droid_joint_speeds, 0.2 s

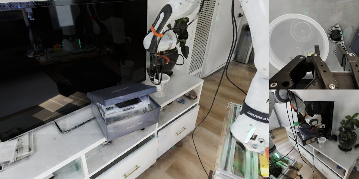R joints -17 35 -10 -115 11 151 -16, 536 -279 146, 0 1 -100, 32 95 1, 35. Camera 124 688 686, 43 -74 -51, -86 -50 0

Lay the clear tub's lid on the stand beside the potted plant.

[0.00, 0.00, 0.00, 0.00, 0.00, 0.00, 0.00, 0.64]
